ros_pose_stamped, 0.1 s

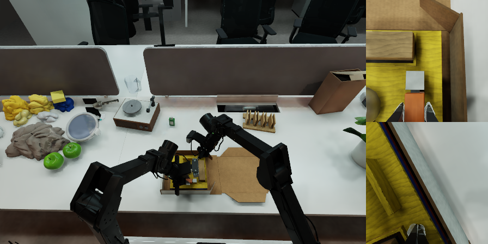R 400 20 41, -9 36 -93, 85 -46 -26, 0. L 278 78 47, 1 -56 -83, -100 -3 1, 17. Camera -66 76 819, 66 3 -75, 2 -100 -2
right_pose: {position: {x: 0.4001, y: 0.0200, z: 0.0409}, orientation: {x: -0.853, y: -0.487, z: -0.050, w: 0.181}}
right_gripper: {position: 0.0000}
left_pose: {position: {x: 0.2785, y: 0.0778, z: 0.0465}, orientation: {x: 0.685, y: -0.666, z: 0.210, w: 0.208}}
left_gripper: {position: 0.0168}

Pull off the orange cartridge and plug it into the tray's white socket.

right_pose: {position: {x: 0.4001, y: 0.0194, z: 0.0299}, orientation: {x: -0.853, y: -0.490, z: -0.045, w: 0.173}}
left_pose: {position: {x: 0.2795, y: 0.0722, z: 0.0466}, orientation: {x: 0.683, y: -0.665, z: 0.215, w: 0.211}}
left_gripper: {position: 0.0000}
